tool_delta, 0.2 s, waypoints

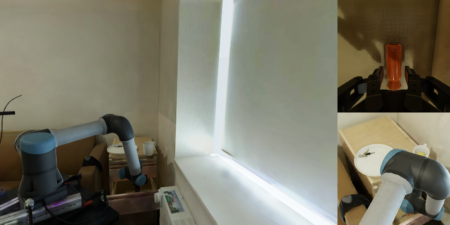R -234 846 1230, 0 100 0, 23 0 -97, 39. Camera 540, 0 13 99, 100 -2 0

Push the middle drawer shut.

R501499445500500500499
